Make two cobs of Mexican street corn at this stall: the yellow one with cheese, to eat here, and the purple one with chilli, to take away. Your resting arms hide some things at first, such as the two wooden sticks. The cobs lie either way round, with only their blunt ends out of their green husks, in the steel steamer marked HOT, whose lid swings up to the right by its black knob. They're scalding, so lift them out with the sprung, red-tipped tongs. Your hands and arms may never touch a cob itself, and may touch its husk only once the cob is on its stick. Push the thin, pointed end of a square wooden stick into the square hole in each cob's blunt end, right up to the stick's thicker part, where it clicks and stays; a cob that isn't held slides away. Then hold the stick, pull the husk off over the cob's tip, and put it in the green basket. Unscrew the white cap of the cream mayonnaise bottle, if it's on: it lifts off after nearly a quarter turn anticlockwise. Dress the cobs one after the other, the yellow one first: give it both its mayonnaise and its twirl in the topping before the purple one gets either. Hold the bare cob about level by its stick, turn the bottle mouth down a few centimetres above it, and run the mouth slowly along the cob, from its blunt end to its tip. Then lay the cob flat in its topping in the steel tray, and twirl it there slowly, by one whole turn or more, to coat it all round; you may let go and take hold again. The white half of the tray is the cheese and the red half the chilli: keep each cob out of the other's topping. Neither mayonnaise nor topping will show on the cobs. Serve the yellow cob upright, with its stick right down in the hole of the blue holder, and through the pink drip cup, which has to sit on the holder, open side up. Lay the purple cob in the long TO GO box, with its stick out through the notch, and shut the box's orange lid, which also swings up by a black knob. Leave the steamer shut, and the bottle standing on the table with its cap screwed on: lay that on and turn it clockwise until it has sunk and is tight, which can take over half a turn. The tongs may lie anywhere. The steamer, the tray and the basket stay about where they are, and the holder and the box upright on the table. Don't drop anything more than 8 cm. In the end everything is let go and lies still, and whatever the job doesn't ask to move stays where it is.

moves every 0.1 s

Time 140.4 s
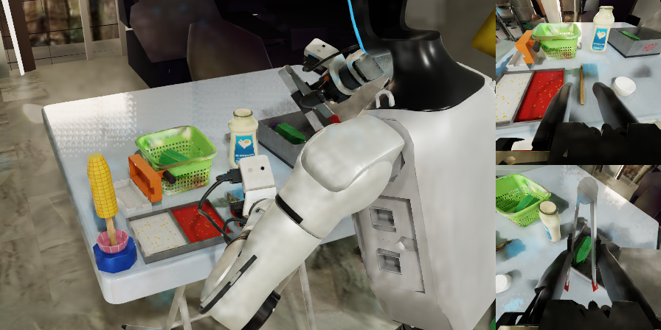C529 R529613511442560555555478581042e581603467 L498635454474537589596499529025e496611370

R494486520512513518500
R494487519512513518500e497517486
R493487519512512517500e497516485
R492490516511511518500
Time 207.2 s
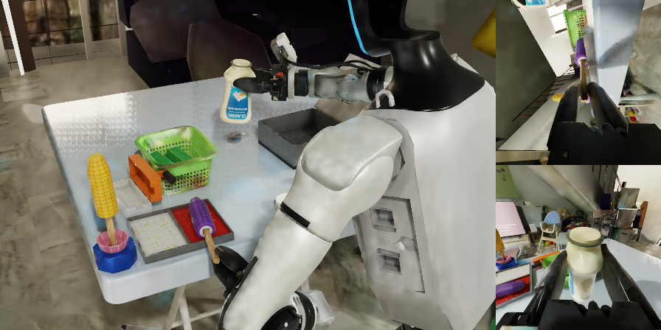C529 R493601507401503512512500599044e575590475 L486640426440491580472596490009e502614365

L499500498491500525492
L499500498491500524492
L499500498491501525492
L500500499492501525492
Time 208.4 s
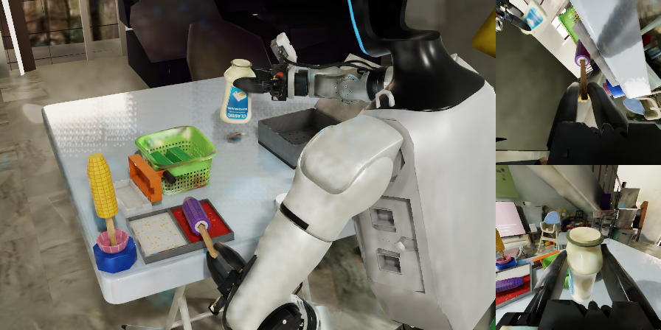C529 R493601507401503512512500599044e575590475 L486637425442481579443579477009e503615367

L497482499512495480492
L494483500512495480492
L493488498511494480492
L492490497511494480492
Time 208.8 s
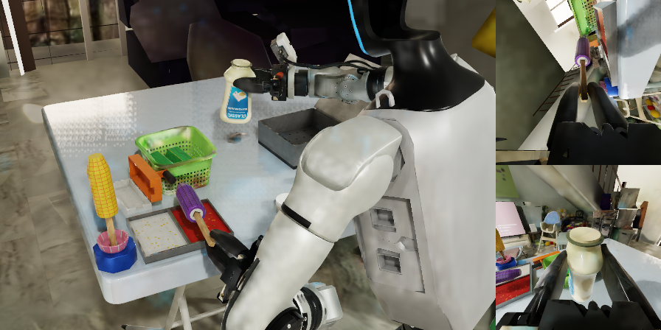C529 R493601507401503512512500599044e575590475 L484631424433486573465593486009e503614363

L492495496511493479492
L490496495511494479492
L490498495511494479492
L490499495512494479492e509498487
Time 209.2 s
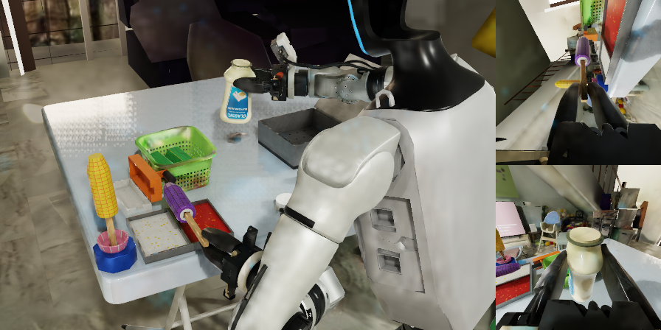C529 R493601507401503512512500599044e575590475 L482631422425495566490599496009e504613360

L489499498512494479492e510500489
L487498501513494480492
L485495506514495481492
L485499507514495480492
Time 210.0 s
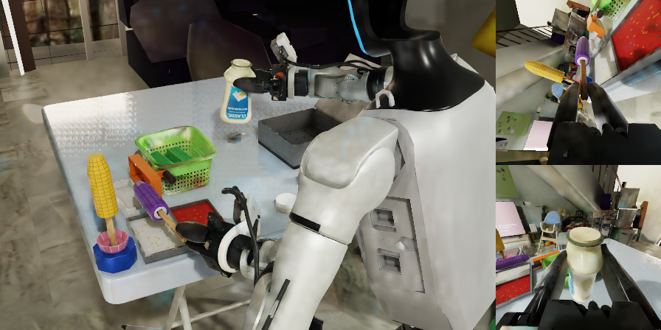C529 R493601507401503512512500599044e575590475 L472631427421516559536590525009e506614359

L480501520514498479492
L480502521514498479492
L480502522513499479492
L481502522513499478492
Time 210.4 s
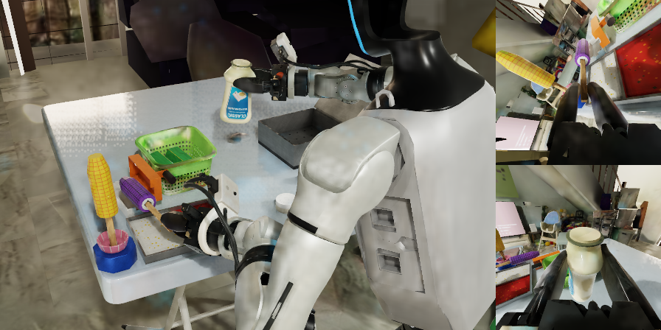C529 R493601507401503512512500599044e575590475 L467632434424525560554576537009e505616363

L482502522513500478492
L484502522514500478492
L488500515510500486492
L490500514509500486492
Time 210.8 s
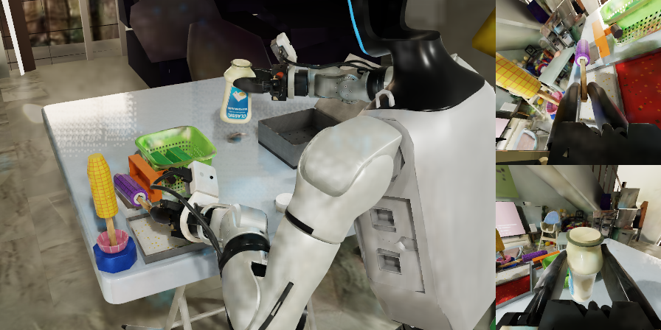C529 R493601507401503512512500599044e575590475 L462634441432534564570555546009e503616369

L491499514509501486492
L491498514509501486492
L492498511509501487492
L493498511508501488492
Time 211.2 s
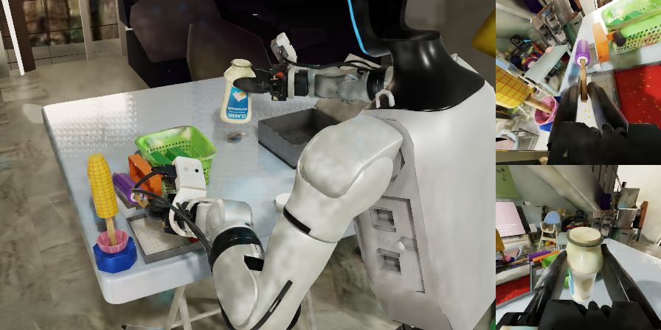C529 R493601507401503512512500599044e575590475 L460635445438539568578540548009e502616372

L494497511508501488492
L494497510507501490492
L495497509508502488492
L495497509510502485492
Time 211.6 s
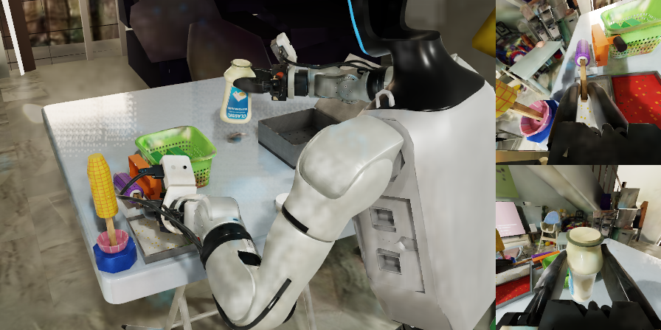C529 R493601507401503512512500599044e575590475 L459635448444543571583528549009e501616374

L496496509510502485492
L496495507507501491492
L497493505505500496492
L498493504504500499492
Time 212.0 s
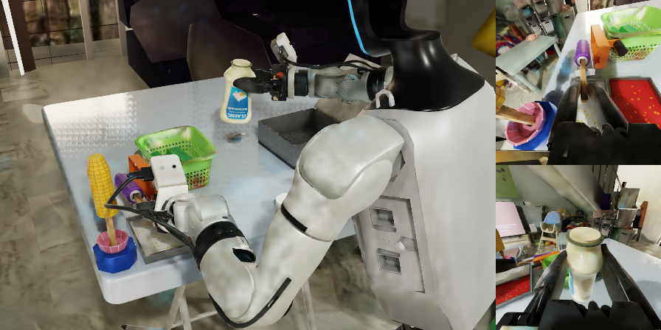C529 R493601507401503512512500599044e575590475 L458636449450545574586515549009e501616375

L498492504504500499492
L498493503503500499492
L498493503
L499495502
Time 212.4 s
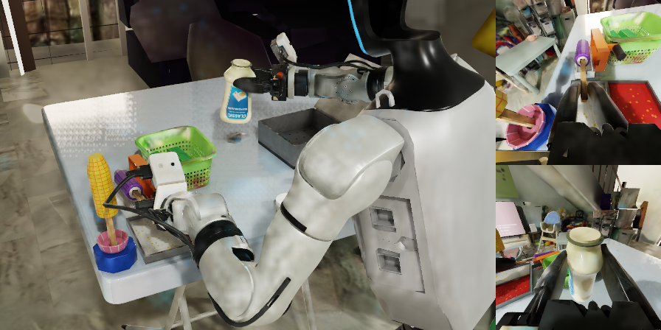C529 R493601507401503512512500599044e575590475 L458635450451544575586514549009e500616375

L499497501
L500498501
hold
hold
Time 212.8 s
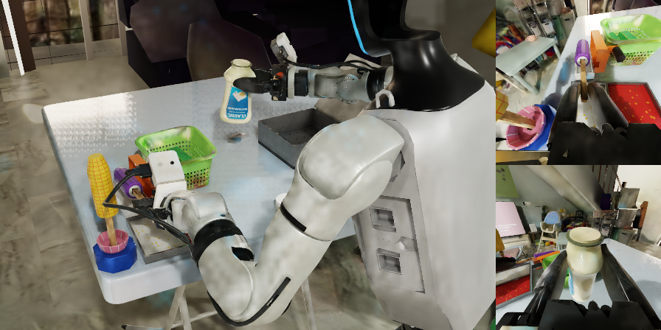C529 R493601507401503512512500599044e575590475 L458635450451544575586513549009e500616376

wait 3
L501506499
L503511499499501501492
L503517499
L503521499
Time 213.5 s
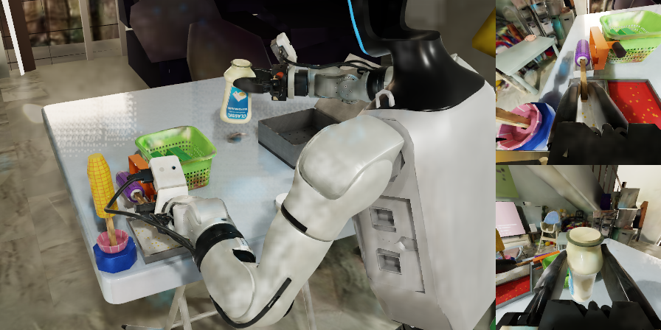C529 R493601507401503512512500599044e575590475 L458637450451544575586513549009e501616375

L501517499
L501512499
L501507500
L502505500
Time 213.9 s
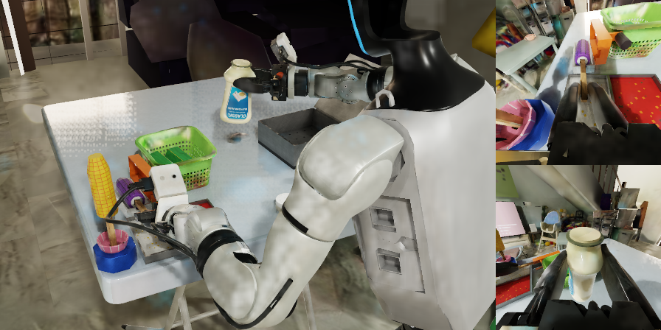C529 R493601507401503512512500599044e575590475 L458640450451543575586513549009e502616375

L502504499499500500514
L502503499500500500511
L501503499499500500508
L501503499
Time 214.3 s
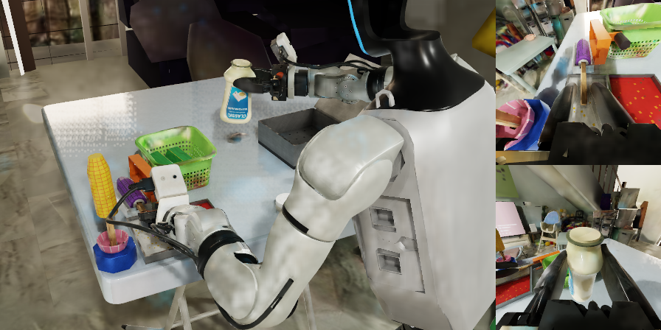C529 R493601507401503512512500599044e575590475 L458641450451543576586513549019e502617375

L501503499
L501503499
L504488494
L508473488
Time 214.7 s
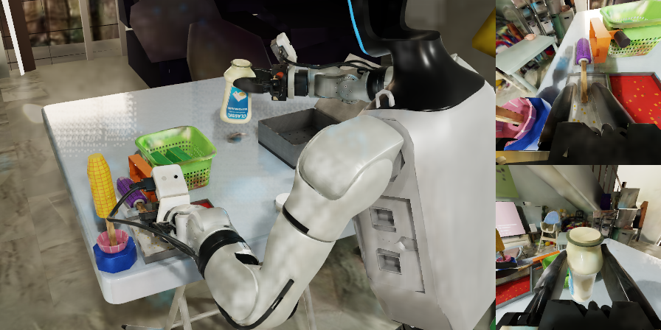C529 R493601507401503512512500599044e575590475 L459639448450544575586515549019e502616375

L516472494496505497500
L522479503491510494500
L526489509487513491508
L528493508485513490508
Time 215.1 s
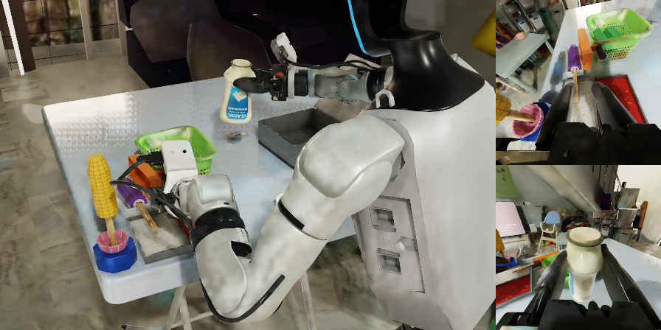C529 R493601507401503512512500599044e575590475 L465631450461554575591515538024e497613376

L529497508484513490509
L529498507484514491505
L531500507484515491507
L533500507484514490505
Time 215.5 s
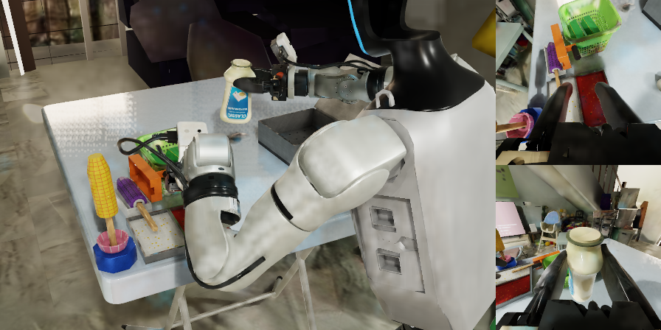C529 R493601507401503512512500599044e575590475 L475628453477569569597512520033e492608385

L534501508483514490509
L534502507482514491506
L535504507482514491510
L539505507482514491507
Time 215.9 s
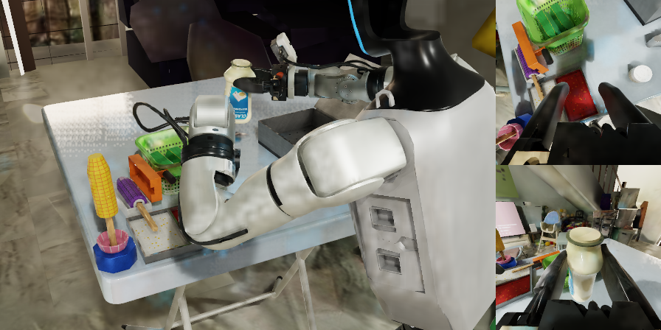C529 R493601507401503512512500599044e575590475 L484627457491580559600507504042e489602394

L542507509483513491511
L544508510483512492508
L536507507486508494505
L533509507488505496500
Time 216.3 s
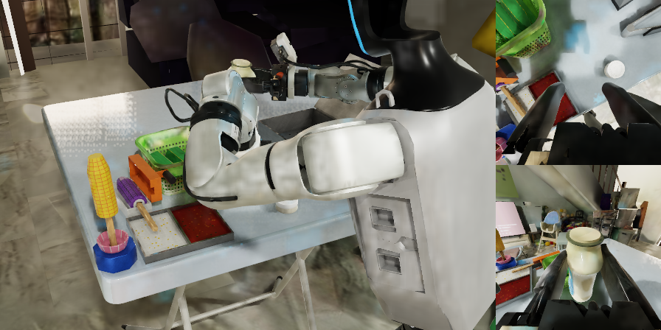C529 R493601507401503512512500599044e575590475 L499629461505590542599500489052e491594406

L534510508490504497500
L535509511491504498500
L522505507493502499500
L516506505495500500500e506489511
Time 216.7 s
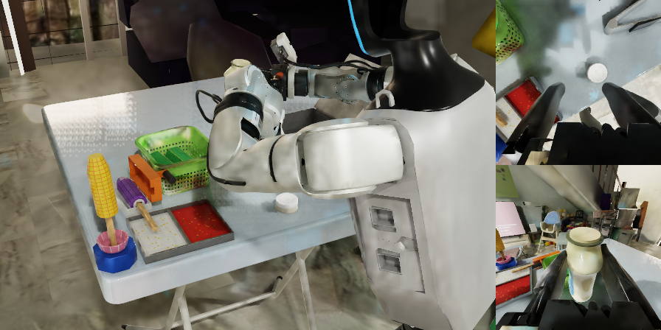C529 R493601507401503512512500599044e575590475 L509632464507594533599498485052e497592413

L514507505496499500500e504489508
L519507506497500498500
L514507505497499499500
L513504504
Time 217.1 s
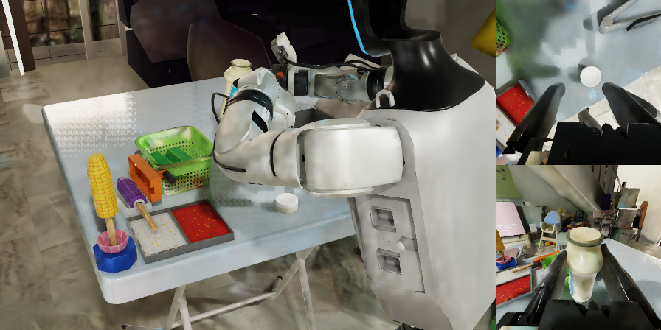C529 R493601507401503512512500599044e575590475 L514635465506595530599498485052e499590416

L510502504
L508501504499499499500e503491505
L509502504e503490506
L509502503498499498500
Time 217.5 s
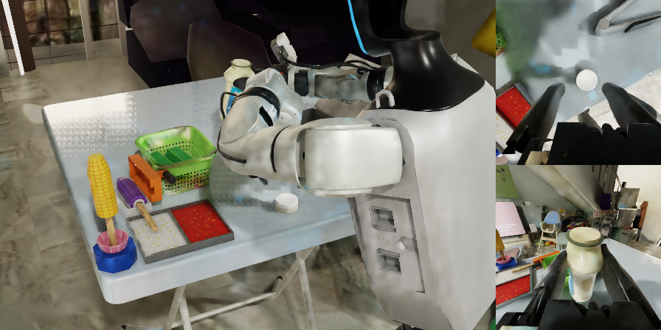C529 R493601507401503512512500599044e575590475 L516636467504596529599500485052e500588417

L509503502498499498500
L506500502
L503498502
L501497502
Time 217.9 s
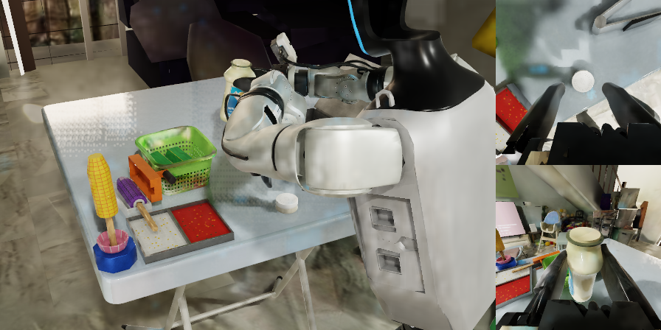C529 R493601507401503512512500599044e575590475 L518638467505596527599499485052e501588418

L501497502
L501497502
L501497502
L502497501
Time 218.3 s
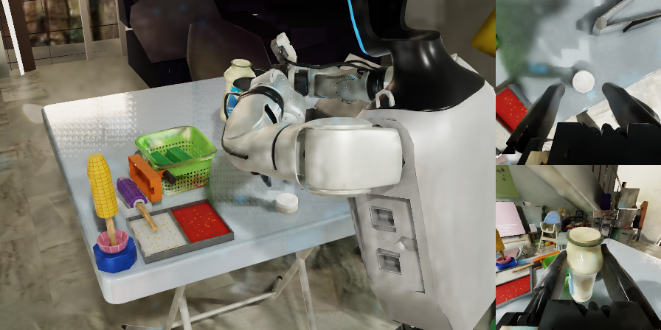C529 R493601507401503512512500599044e575590475 L517637467505596527599499485052e501588418

L502498501
L502499501
hold
hold
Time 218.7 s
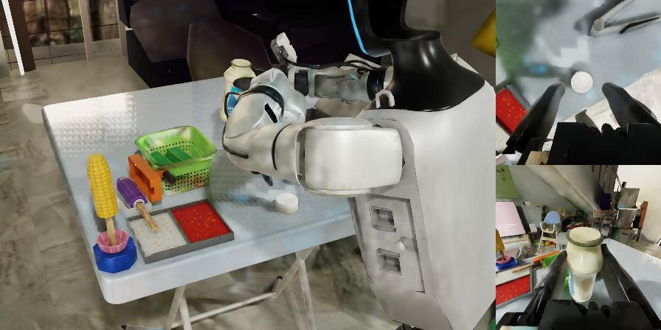C529 R493601507401503512512500599044e575590475 L518637467506596527599498486052e502588419

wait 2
L499508501
L499517502
L498522501
L497522499
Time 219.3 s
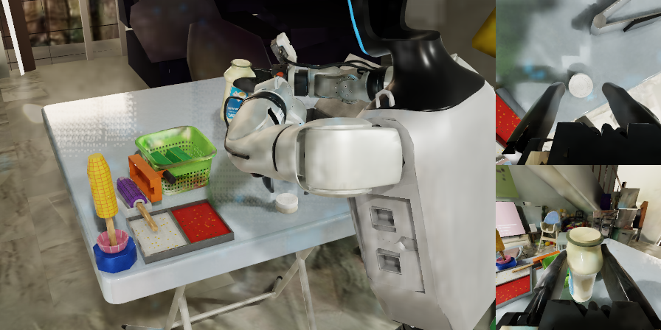C529 R493601507401503512512500599044e575590475 L519641468507596528599497485052e502589419

L497516499
L498511499
L499506499
L499504499
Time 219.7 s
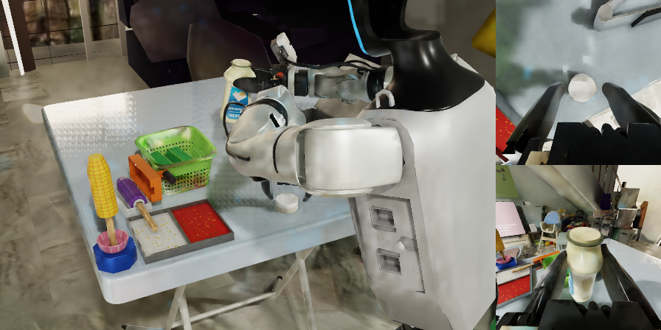C529 R493601507401503512512500599044e575590475 L518644468507596528599497486052e503590418

L499503499499500501460
L499503499499500501460
L498502499499500501460
L499501499500500500460
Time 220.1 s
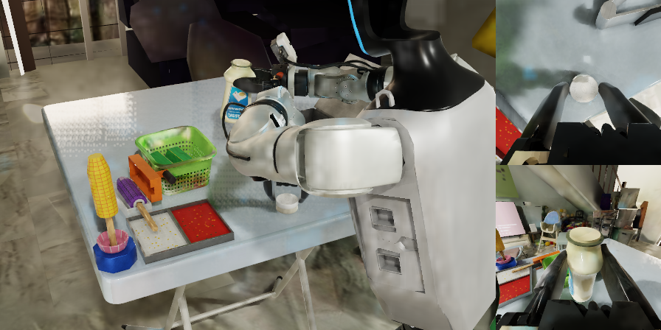C529 R493601507401503512512500599044e575590475 L518645468506596527599497486041e503590418

L499501499500500501460
L500485500
L500471500
L502473500
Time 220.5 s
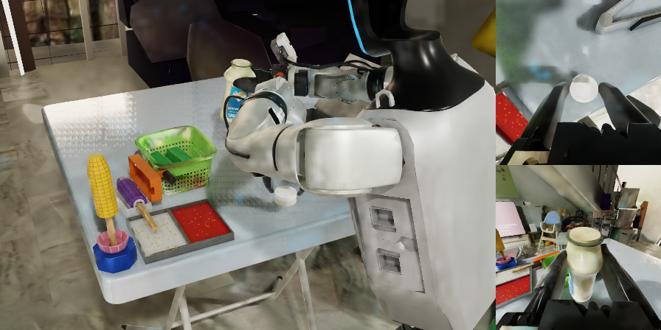C529 R493601507401503512512500599044e575590475 L517640468504596528599500486041e502588418

L499482499505506494490
L493488498511511492490
L489487499516514492490
L493486500518515492490e469496473
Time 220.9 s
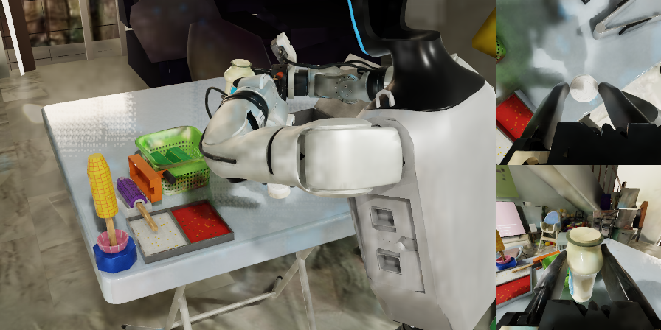C529 R493601507401503512512500599044e575590475 L514635467516591538597494475041e494588412

L493484501519515493490e472495471
L492483500520515493490
L492481500521514495490
L490479500522513496490
